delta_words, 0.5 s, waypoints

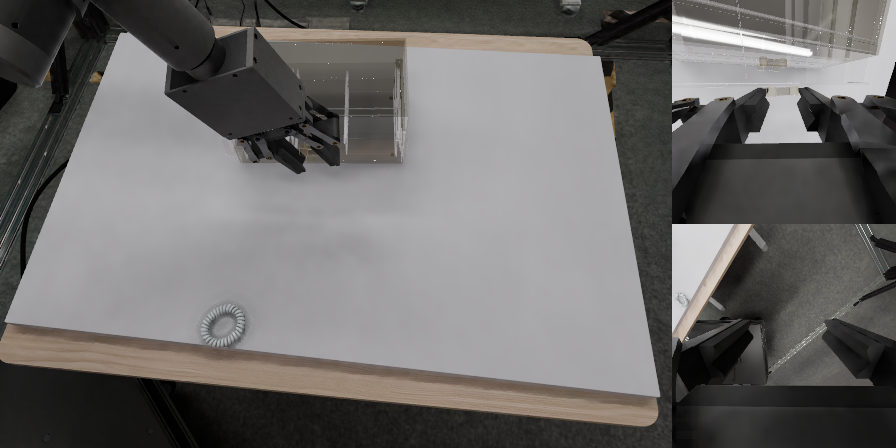R 108 229 -218, -1 100 0, 63 0 -78, 74. L -50 479 328, 35 93 14, 94 -35 -3, 34. Camera 566, -4 90 44, 100 5 0

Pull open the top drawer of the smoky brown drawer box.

L left 1 near 30 tipaway 0 close 6
